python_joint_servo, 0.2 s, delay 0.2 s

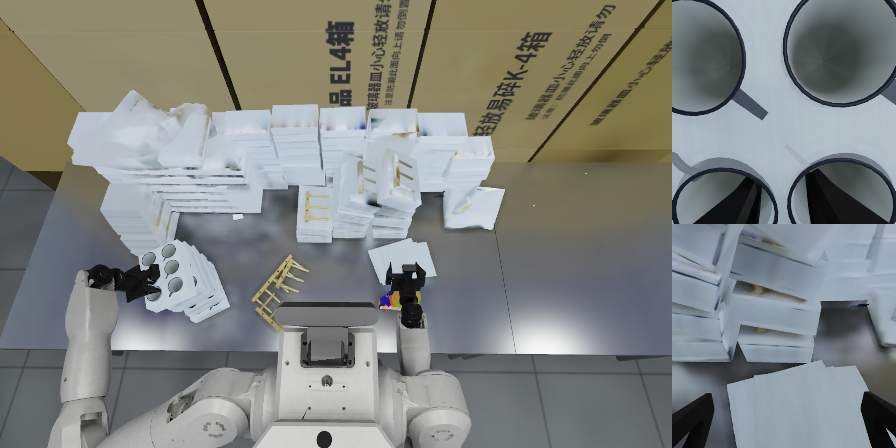R joints 32 -5 -3 126 -5 -26 -1, 442 -249 238, 93 0 -37, 0 -100 1, 89. L joints -43 58 44 -102 0 9 87, 339 596 313, 12 -37 -92, -94 -34 1, 28. Camera 31 -24 1501, 41 1 -91, 1 -100 -1
right.servo_j([0.551, -0.081, -0.044, 2.194, -0.081, -0.456, -0.011])
right.gripper.move(0.089)
left.servo_j([-0.757, 1.014, 0.762, -1.774, 0.001, 0.152, 1.523])
left.gripper.move(0.028)

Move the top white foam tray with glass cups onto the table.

left.servo_j([-0.755, 1.015, 0.773, -1.779, 0.008, 0.151, 1.526])
left.gripper.move(0.000)
